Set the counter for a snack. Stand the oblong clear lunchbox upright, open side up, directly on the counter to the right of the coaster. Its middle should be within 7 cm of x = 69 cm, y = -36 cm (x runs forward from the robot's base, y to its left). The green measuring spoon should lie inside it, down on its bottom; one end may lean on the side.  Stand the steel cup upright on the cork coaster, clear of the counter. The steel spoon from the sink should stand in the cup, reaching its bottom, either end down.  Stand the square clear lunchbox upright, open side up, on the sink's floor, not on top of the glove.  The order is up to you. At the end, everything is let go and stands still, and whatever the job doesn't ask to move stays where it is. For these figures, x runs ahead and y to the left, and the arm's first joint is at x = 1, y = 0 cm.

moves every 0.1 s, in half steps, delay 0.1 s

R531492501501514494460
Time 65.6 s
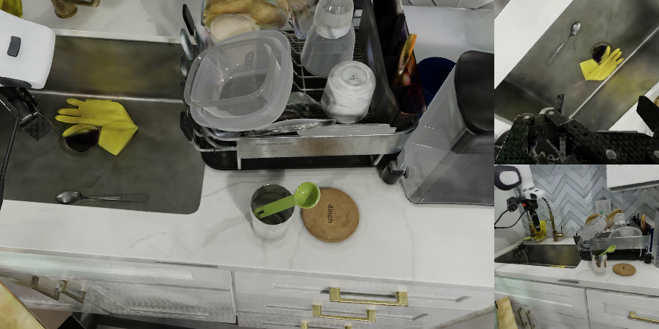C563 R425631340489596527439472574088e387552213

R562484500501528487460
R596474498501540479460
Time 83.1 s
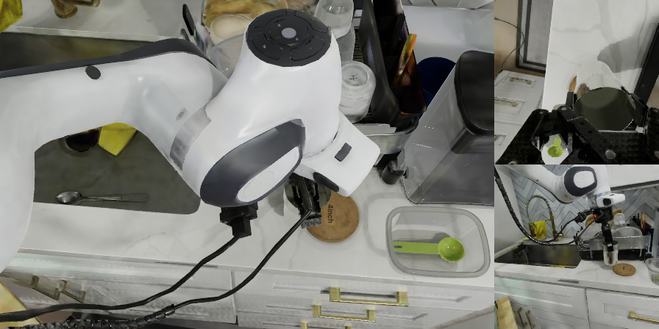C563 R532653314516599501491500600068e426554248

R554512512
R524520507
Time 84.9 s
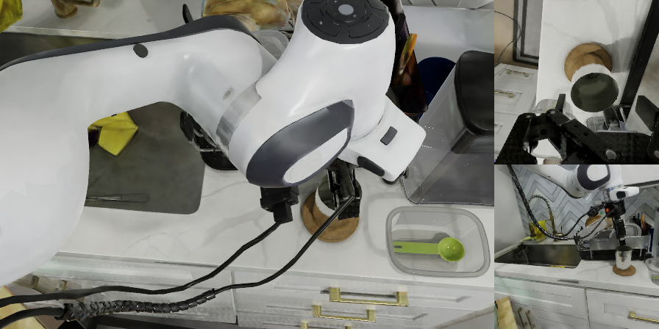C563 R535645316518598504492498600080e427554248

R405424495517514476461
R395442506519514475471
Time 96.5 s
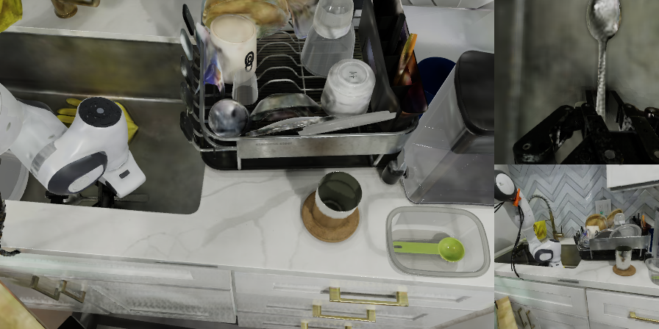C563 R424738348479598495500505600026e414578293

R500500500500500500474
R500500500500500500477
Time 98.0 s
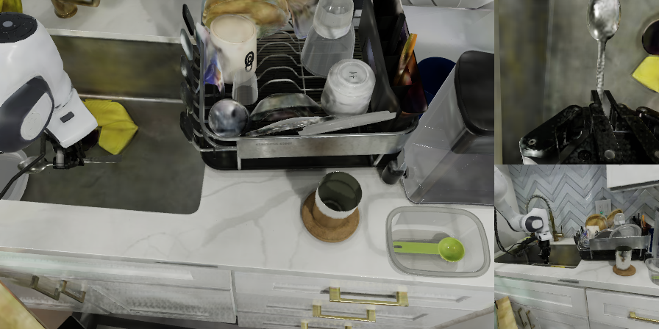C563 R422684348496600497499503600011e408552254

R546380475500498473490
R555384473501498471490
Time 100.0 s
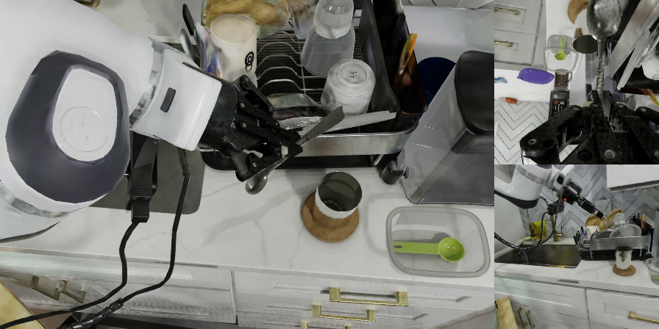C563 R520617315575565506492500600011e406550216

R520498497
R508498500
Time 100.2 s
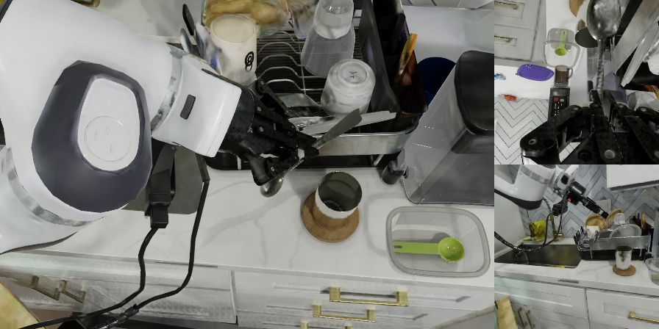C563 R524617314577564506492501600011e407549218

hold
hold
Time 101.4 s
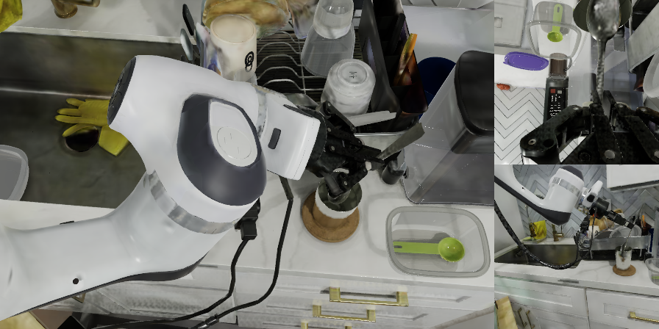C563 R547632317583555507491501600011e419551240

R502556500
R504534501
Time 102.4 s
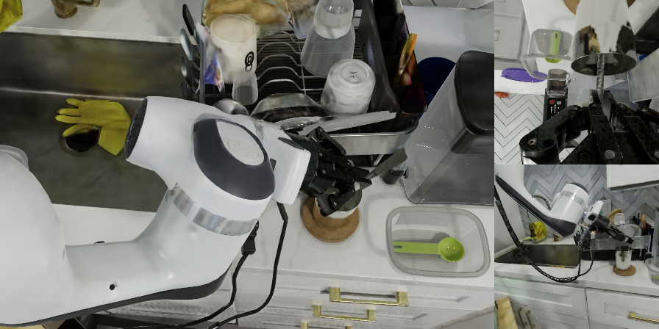C563 R548645317584554507491500600016e423552247

R500500498500500500523
R479476497500500500514
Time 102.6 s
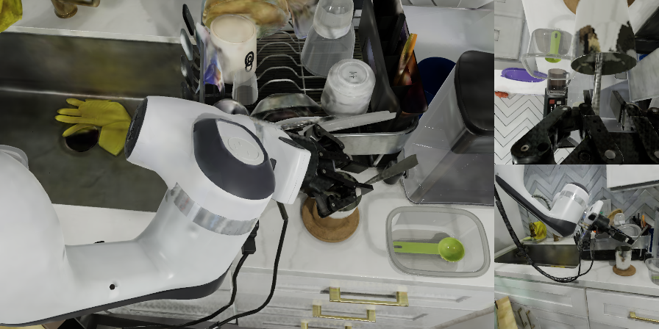C563 R548645317584554507491500600035e423552247

R456452496
R436432490
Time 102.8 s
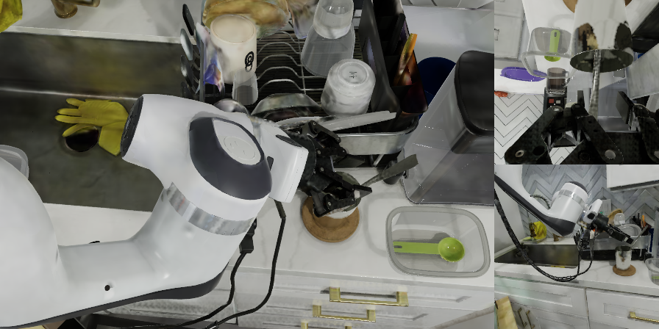C563 R545642317584554508490500600045e421552244

R432436489
R451456493
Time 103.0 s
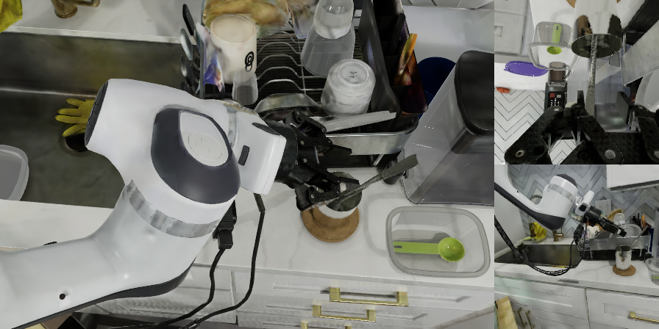C563 R537633316584554508490500600045e415549234

R470474495
R489494496
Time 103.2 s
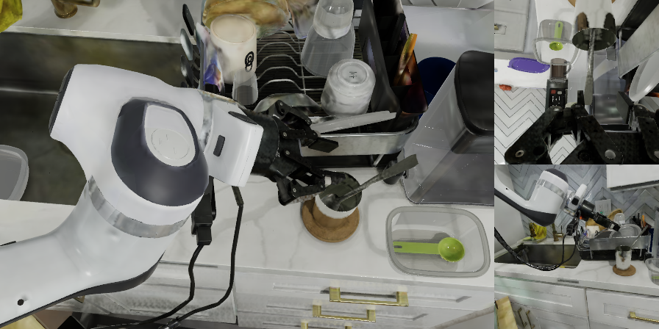C563 R533629315584554508491500600045e412549230

R496500499
hold
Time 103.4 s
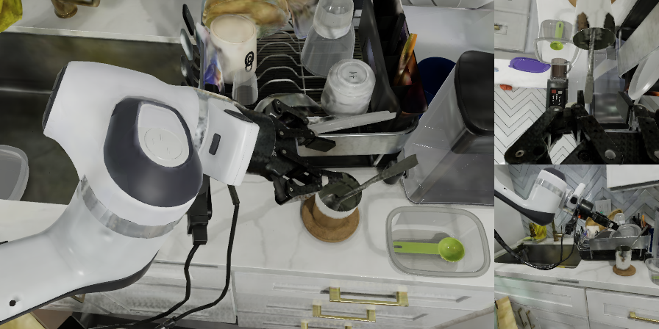C563 R533629316584554508491500600045e412549229

hold
hold
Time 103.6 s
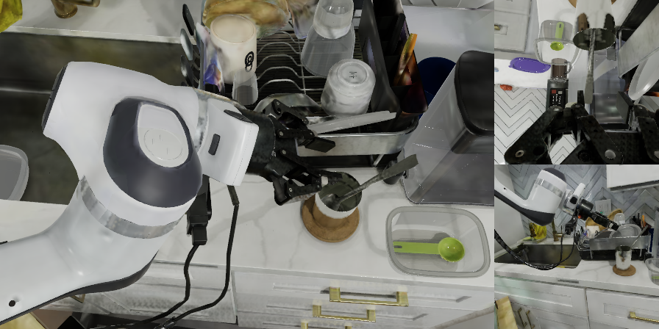C563 R533629315584554508491500600045e412549229

hold
hold
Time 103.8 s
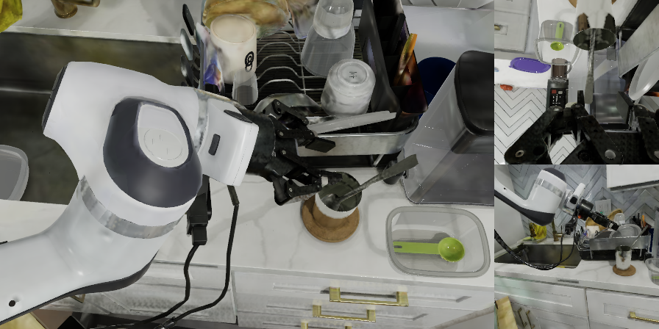C563 R533629315584554508491500600045e412549229

hold
hold
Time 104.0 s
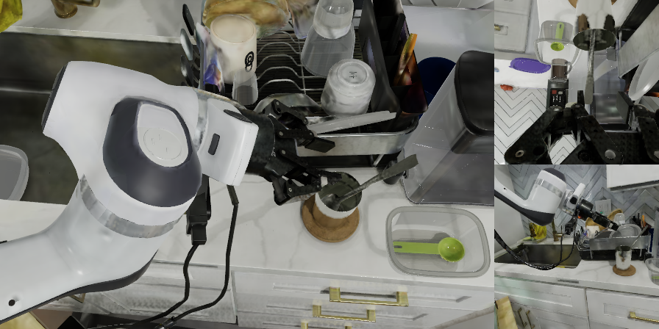C563 R533629315584554507491500600045e412549229

hold
hold
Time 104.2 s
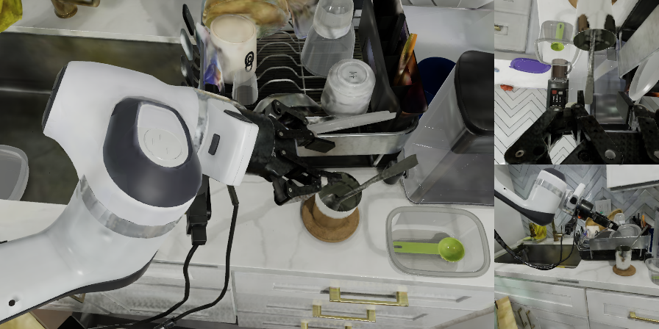C563 R533629315584554507491500600045e412549229

hold
hold
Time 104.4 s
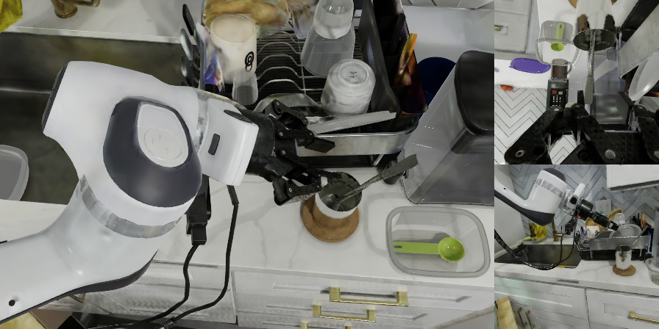C563 R533629315584554507491500600045e412549229

hold
hold
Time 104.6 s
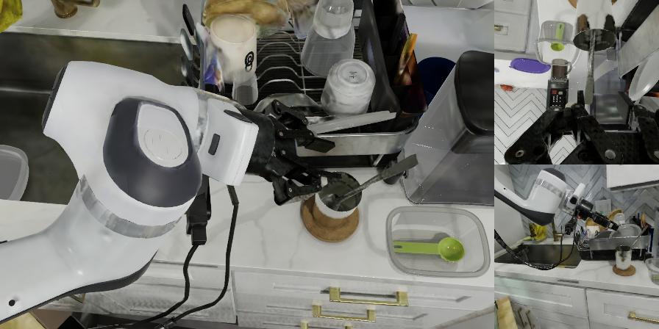C563 R533629315584554507491500600045e412549229

done
